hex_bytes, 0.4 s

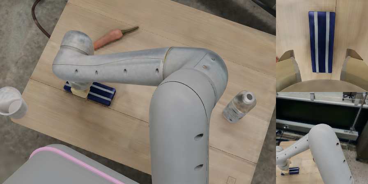R -160 1239 370, 0 100 0, -35 0 -94, 89. Camera 1310, 0 96 27, 100 0 0

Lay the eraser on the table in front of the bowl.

80F8139898008008004D5
